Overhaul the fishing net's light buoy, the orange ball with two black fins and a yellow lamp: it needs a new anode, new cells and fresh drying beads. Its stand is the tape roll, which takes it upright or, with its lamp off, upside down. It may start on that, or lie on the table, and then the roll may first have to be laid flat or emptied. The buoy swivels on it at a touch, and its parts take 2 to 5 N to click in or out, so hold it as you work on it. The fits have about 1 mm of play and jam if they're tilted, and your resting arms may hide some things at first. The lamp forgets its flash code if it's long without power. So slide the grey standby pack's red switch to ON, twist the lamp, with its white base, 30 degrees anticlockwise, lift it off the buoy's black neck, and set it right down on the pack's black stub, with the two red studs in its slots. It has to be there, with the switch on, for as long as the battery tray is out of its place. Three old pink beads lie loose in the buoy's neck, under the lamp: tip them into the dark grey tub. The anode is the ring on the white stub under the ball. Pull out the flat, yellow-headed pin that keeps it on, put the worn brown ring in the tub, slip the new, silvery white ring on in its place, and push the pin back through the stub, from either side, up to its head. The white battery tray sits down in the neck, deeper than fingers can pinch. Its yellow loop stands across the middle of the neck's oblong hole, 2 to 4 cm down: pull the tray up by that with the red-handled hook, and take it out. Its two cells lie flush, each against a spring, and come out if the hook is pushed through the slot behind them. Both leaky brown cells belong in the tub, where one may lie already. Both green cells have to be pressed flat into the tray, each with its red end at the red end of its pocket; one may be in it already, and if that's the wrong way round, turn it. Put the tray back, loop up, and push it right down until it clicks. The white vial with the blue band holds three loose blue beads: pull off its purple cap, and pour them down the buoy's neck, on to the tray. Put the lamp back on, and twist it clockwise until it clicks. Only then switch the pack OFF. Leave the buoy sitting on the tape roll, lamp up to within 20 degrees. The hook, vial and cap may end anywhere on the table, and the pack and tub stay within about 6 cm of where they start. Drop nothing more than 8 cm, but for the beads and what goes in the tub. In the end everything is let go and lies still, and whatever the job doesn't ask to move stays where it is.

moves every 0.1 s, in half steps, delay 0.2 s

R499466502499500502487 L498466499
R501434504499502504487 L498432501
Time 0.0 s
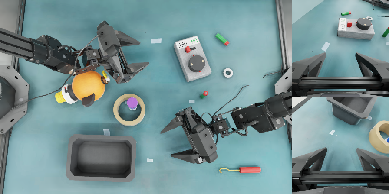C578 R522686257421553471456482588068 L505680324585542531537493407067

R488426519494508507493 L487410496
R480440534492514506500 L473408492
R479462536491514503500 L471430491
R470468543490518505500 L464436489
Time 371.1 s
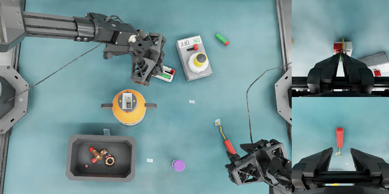C578 R571683253479594528412495452040 L518689312540590485536499593000

R498496527508456509500 L506428502
R498496527508454509500 L512440501502500494500
R498496529510454509500 L513460504502500494500
R498498529510456509500 L513472506502500494500
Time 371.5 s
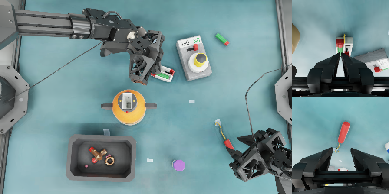C578 R570683259467591526430494429040 L517683311538591484536501593000

R500498529510456507500 L513476504502500494500
R497498530510456507500 L513476504502500494500
R499498533512456508500 L513476506502500494500
R497500537514458508500 L513476504502500494500
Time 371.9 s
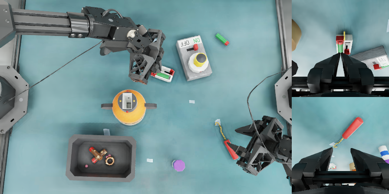C578 R570682263458588521449496414040 L517682311537591484537501593000

R497500537514458508500 L512478503502500494500
R499502539515458506500 L512478503502498494500
R498500541517458507500 L512478503502500494500
R497500545517458507500 L511478505502500494500
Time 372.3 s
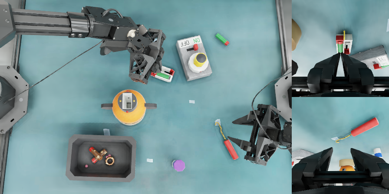C578 R570682269448584515474502403040 L517682311537591484537501593000

R499502546519458508500 L512476503502500492500
R498502549521460508500 L512478503502500494500
R500502550523460507500 L512478503502500494500
R499502552525462505500 L510478503
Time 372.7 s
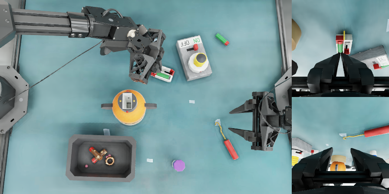C578 R569681276441580509499511401040 L517682311537591484537501593000

R502506536518476503500 L512478503502500494500
R503506518508490500500 L512478503502500494500
R505506504505496497500 L512478503502500494500
R504506501 L512478503502500494500
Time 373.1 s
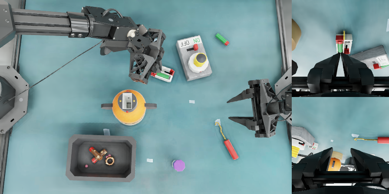C578 R569681282437577507514521403040 L517682311537591484537501593000

R503506503 L512478503502500494500
R503506503 L512478503502500494500
R501506502 L512478503502500494500
R502504501 L511478505502500494500
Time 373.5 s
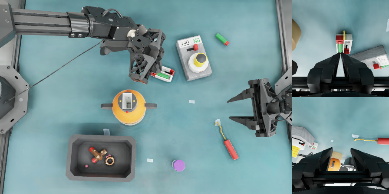C578 R569681282437577508514521403040 L517682311537591484537501593000

R502504501 L512478503502500494500
R502506501 L512478503502500494500
R501506502 L512478503502500494500
R502504501 L512478503502500494500
R504506501 L512478503502500494500
R502504501 L512478503502500494500
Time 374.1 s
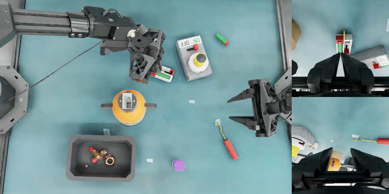C578 R569681282437577508514521403040 L517682311537591484537501593000

R502504501 L513478504502500494500
R501506502 L511478505502498494500
R501506502 L512478503502500494500
R501506502 L512478503502500494500
R504506501 L512478503502500494500
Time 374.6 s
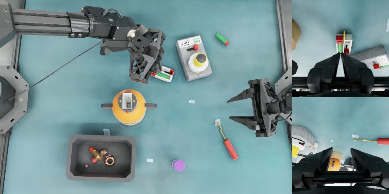C578 R569681282437577508515522404040 L517682311537591484537501593000

R504506501 L511478505502500494500
R504506501 L512478503502500494500
R503506503 L512478503502500494500
R502504501 L512478503502500494500
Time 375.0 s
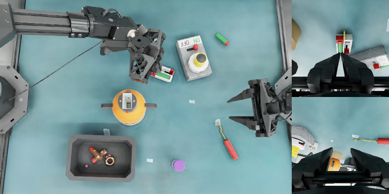C578 R569681282437577508514521403040 L517682311537591484537501593000

R501506502 L511478505502500494500
R503506503 L512478503502500494500
R491492502507486504500 L512478503502500494500
R482478503513472512500 L512478503502500494500
R480476513519466512500 L512478503502500494500
R483482522524466509500 L512478503502500494500
R488490532527470506500 L512480503502500494500
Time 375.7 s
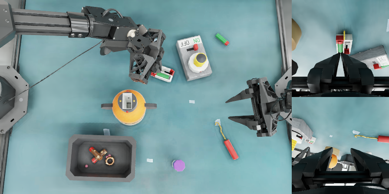C578 R566677283431572503528530409040 L517681311538591484537501593000

R492494539530472505500 L508488502
R495498544535472502500 L504494501
R498502549536472498500 L503496503
R499502546532480497500 L501496502
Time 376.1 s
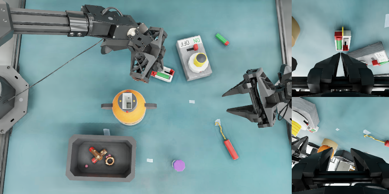C578 R564674289428569503540544420040 L518680312539591485537500593000

R500502544528486496500 L502496501
R499500539526488497500 L502496501
R496500541524492497500 L502496501
R499504525519482493500 L502496501
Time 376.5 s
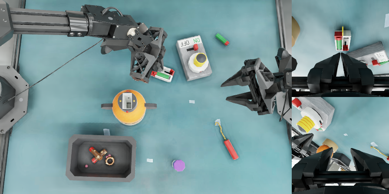C578 R564674296428569507548557433040 L518680312539591485537500593000

R505512506514470487500
R502508515516474488500
R495502530519482491500
R492498541523488494500
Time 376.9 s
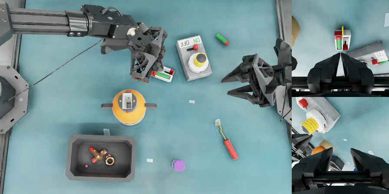C578 R565675299431572505559560446040 L518680312539591485537500593000

R491496545524488495500
R492498548526482491500
R494498548527478487500
R495500551528476483500
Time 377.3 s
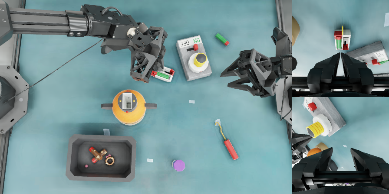C578 R564675306434574509566564461040 L518680312540591485537500593000

R496500549528472481500
R498504548527468479500
R500502550525468478500
R500504550523468478500
